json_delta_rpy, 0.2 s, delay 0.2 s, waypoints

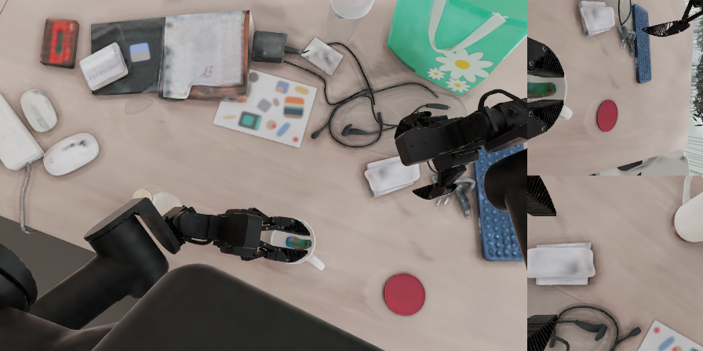R 397 -187 115, -15 21 -97, 82 57 -1, 103. L 184 -39 117, 17 -84 -52, -98 -20 1, 26. Camera 151 23 940, 16 6 -99, 34 -94 0

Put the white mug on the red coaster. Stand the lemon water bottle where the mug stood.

{"right": {"position": {"x": 0.2, "y": -0.3, "z": 0.1}, "rotation": {"roll": -0.1, "pitch": 0.0, "yaw": 0.0}, "grip": 1.00}, "left": {"position": {"x": 0.2, "y": 0.2, "z": -0.2}, "rotation": {"roll": 0.6, "pitch": -0.4, "yaw": 0.0}}}
